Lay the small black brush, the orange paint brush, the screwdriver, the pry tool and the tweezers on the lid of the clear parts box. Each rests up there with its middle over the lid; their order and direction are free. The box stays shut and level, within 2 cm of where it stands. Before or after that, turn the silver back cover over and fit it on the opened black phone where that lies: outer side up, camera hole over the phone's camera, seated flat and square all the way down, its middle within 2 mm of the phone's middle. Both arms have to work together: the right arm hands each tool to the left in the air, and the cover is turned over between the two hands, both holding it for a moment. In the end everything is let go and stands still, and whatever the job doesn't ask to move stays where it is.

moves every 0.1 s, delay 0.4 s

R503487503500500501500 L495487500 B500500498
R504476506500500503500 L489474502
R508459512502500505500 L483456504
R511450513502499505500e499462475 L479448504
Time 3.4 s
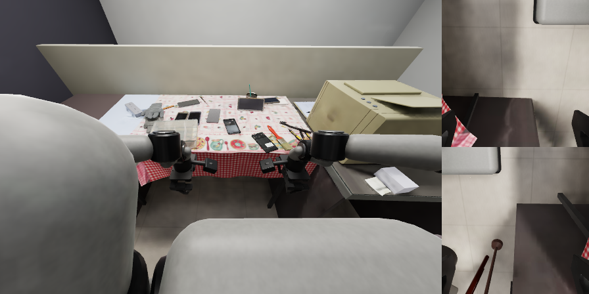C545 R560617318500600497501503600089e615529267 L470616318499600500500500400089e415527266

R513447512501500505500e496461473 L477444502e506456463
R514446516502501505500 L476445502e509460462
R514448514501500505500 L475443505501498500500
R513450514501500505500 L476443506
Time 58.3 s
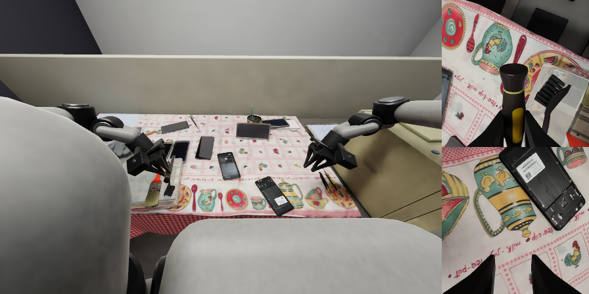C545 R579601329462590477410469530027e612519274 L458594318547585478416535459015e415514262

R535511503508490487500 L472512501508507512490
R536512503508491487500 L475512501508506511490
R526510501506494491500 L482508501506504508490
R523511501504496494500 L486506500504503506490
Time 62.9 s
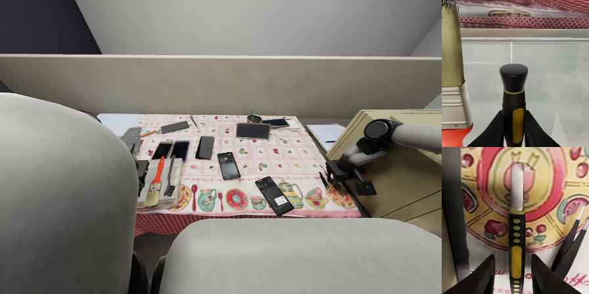C545 R615625331508600501401509493027e618527268 L430613319500600500400500492015e414514256

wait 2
R500500499500499501473 L501500501500500500520
R500500499500499501473 L501500501500500500520
R501500500500500500487 L501499500500500500517
R500500500500500500491 L499499499
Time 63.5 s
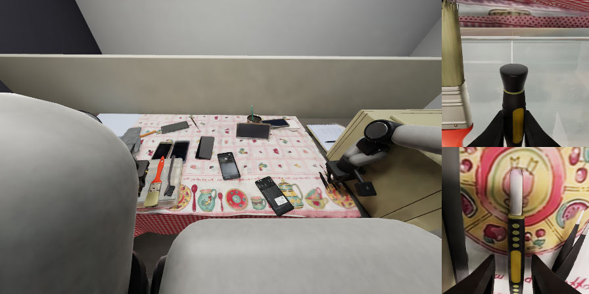C545 R615626331508600501401508494027e618527268 L430613319500600500400500492015e414514256

R500500500500500500491
R500500500500500500491
hold
hold
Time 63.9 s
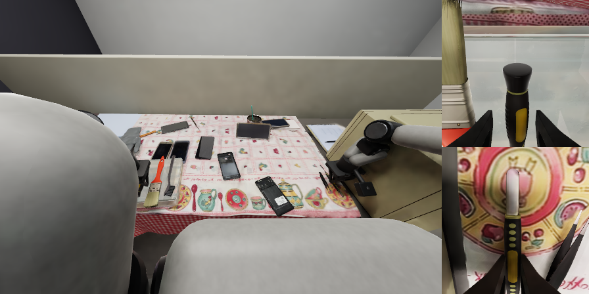C545 R615626331507600501401507493010e618527268 L431613319501600500400501492033e414514257

hold
R497486500499501501491 L503487500499499499500
R495472499498502502491 L506475500498498497500
R487466499496504505491 L511473502496495494500
R480467501495507508491 L513477504495493492500
R480476501495506507491 L513486502495495493500
R476482502494507509491 L520491503494495490500
R468486498492509512491 L524493503493492488500
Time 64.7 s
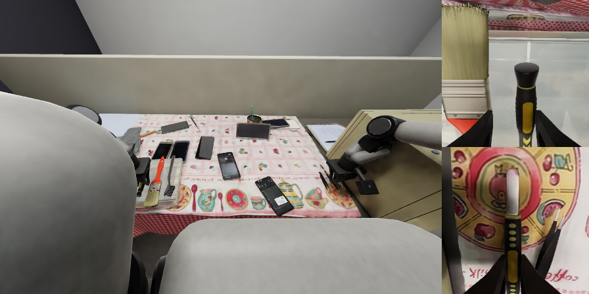C545 R612621329503600497400503495010e618525268 L434608318505600497401505490033e414513256

R479492499495505507491 L515496503496495492500
R478491499495505507491 L516497501495496492500
R471488498492508511491 L522497501492493488500
R479491499494505508491 L517499500494495492500
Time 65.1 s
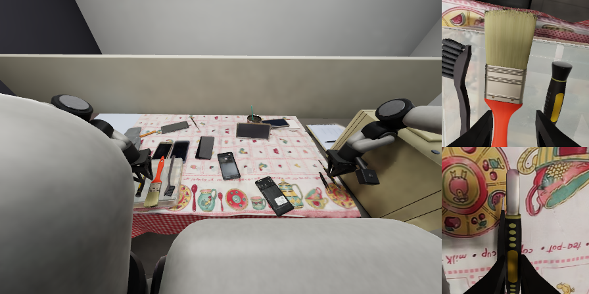C545 R604613329491599490401491505010e617522269 L439603318517598490403515481033e415513258

R479490501495505508491 L517500499494496492500
R472488498492508511491 L522498499492493489500
R479492498494504507491 L516499500494495492500
R478491500495504508491 L516500499494495492500
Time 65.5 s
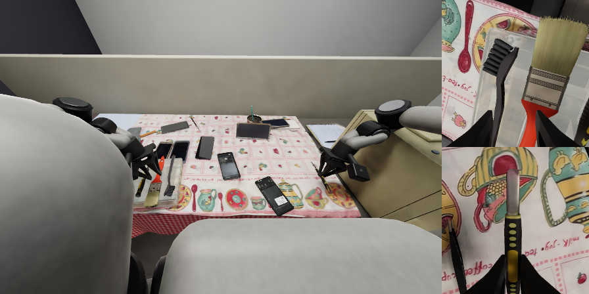C545 R592609327473594481405477519010e615522273 L447600320534593485409528469033e415515261

R471487499493508511491 L521498500492493489500
R480492498495505507491 L516500499494496492500
R479491500495505507491 L516500499494496492500
R471488500493509511491 L521498500492492488500
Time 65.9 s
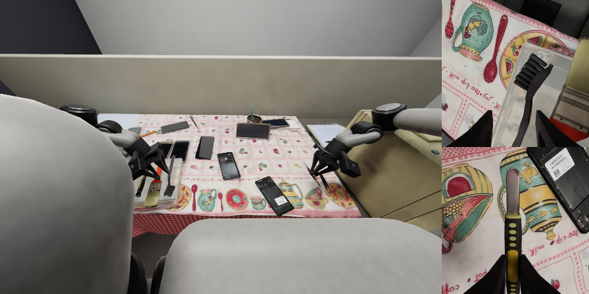C545 R582607327459588476411467530010e613522275 L454599320546586480416536460033e415517264

R479492499495505508491 L516501499494495492500
R480492499495505507491 L516501499494495492500
R470489498492508511491 L522497501492493489500
R479493498494505508491 L516499501494495492500
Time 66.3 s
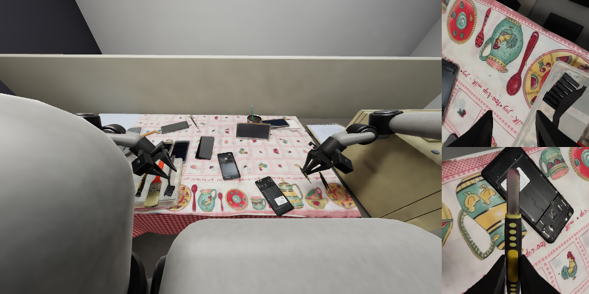C545 R572603326444579473420458543010e612522276 L462597320560577478426543449033e415519266

R477492498495505508491 L516502499494495492500
R470488498492508511491 L521498501492492489500
R478492496494505508491 L517499500494495492500
R478492498495506508491 L518499500494495491500
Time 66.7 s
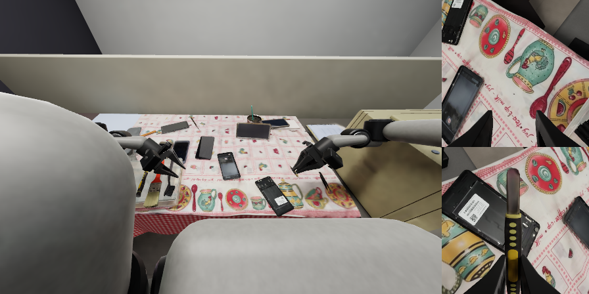C545 R563600325432568473431453555010e611522277 L470596320572565477437548440033e415522268

R470489498492509512491 L523496502492492487500
R477490497494506509491 L518498501494494491500
R479492499494506508491 L519499499494495491500
R470488499492509512491 L524495501493492487500
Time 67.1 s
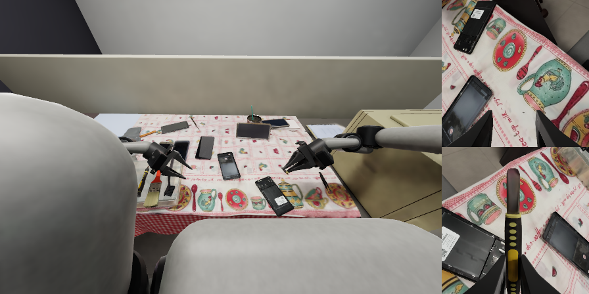C545 R554597324422557474442451565010e611523277 L475596320580555477447549431033e415525269

R476491497495506510491 L519496500495495490500
R477493496494506509491 L520499498493495491500
R471489500492509512491 L524496502492492488500
R477491497494506509491 L519496501495495491500
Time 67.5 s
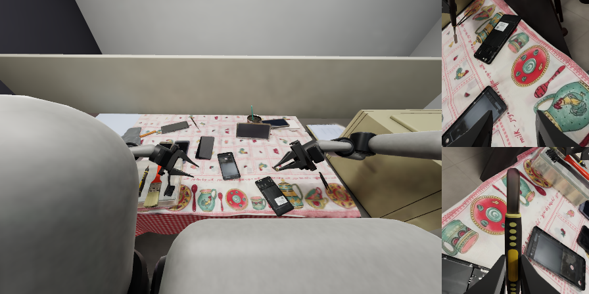C545 R544593324413543478456451575010e611524277 L482594322589541482461549422033e415527270

R477493497494506509491 L519499498494495491500
R471489499492510512491 L524495502492492487500
R478491497494506509491 L519496500494495490500
R477493495494505509491 L524499498494496491500
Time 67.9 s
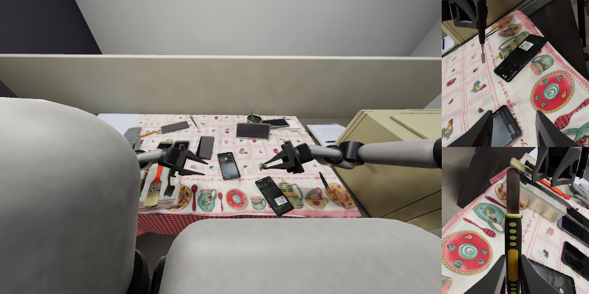C545 R533590322405528483471453583010e612526277 L490593322595527486475547415033e415531271

R475490501493509511491 L529496502493493489500
R479490498494506509491 L525495501494495491500
R485495496496503505491 L522499498496498494500
R490495501497503504491e502507499 L520498501497497496500
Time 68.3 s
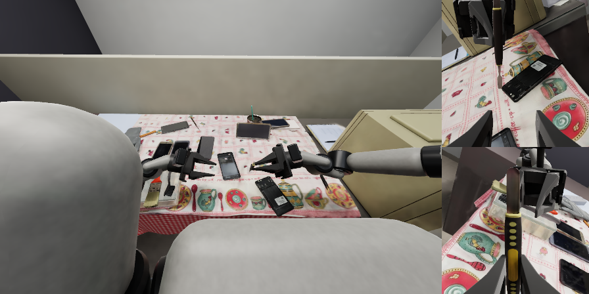C545 R524588321402514491485458589010e611529278 L497592322599514492487542410033e416536273

R490495500497503504491e502508499 L521498499498498496500
R493496500498502504491 L518499497498500497500
R497496502 L510501498
R498496502 L509499498
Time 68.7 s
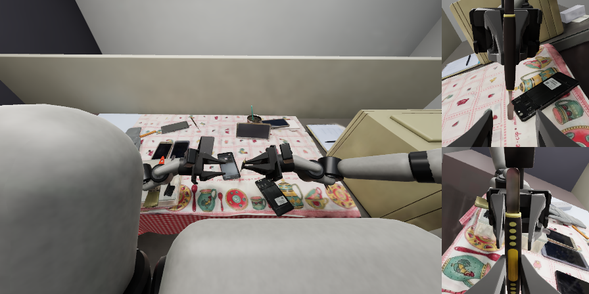C545 R517586321400505497496463593010e611532279 L505592323600504498496537407033e416539275

R499496503 L510499499
R500495503 L511499498
R500495503 L509500498
R500496503 L507500498
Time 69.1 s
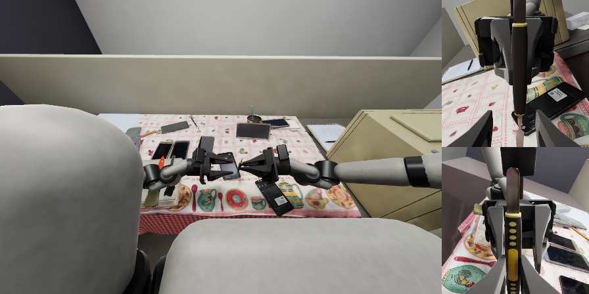C545 R515586320400501499499467594010e611534279 L511591323600501500499535406033e418542277

R499496502 L507500498
R500497501 L508500498
L508500498
L506499497
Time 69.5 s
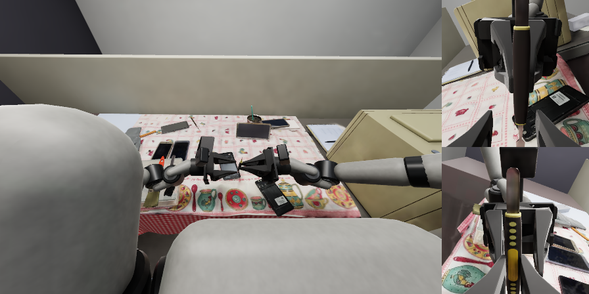C545 R515585320400501499499466594010e611534279 L514591323600500500500534406033e418542277

L503499497
L502500498
L502500499
L502500499
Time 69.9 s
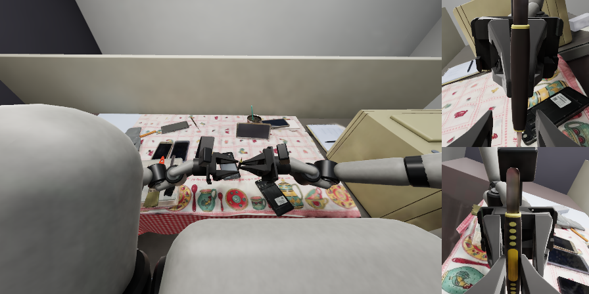C545 R514585320400501500499466594010e611534279 L516591323600500500500534406033e418543278

L502500499
L501500498
hold
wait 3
L500500500500499500467
